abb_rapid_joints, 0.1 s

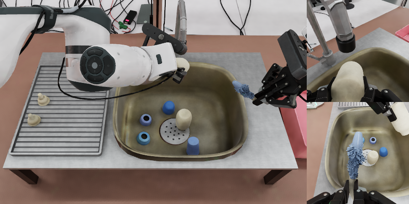R joints 28 -23 -8 -143 38 126 -91, 391 -266 314, -2 57 -82, 100 2 -1, 12. L joints -39 19 -6 -109 61 174 -62, 520 -48 296, 59 -48 -65, -64 -77 -1, 51. Camera -1 7 873, 56 1 -83, 2 -100 0
T_ROB_R: MoveAbsJ [28.1,-22.8,-8.3,-143.2,37.8,125.6,-91.5], vmax, fine, tool0;
T_ROB_R: g_MoveTo 12.4;
T_ROB_L: MoveAbsJ [-39.0,19.4,-6.2,-109.4,60.8,174.2,-61.7], vmax, fine, tool0;
T_ROB_L: g_MoveTo 51.0;

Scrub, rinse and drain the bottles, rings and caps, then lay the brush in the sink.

T_ROB_R: MoveAbsJ [27.9,-23.5,-8.4,-143.4,37.6,125.3,-91.4], vmax, fine, tool0;
T_ROB_R: g_MoveTo 0.0;
T_ROB_L: MoveAbsJ [-39.7,19.5,-5.4,-109.0,61.7,174.6,-63.3], vmax, fine, tool0;
T_ROB_L: g_MoveTo 12.2;
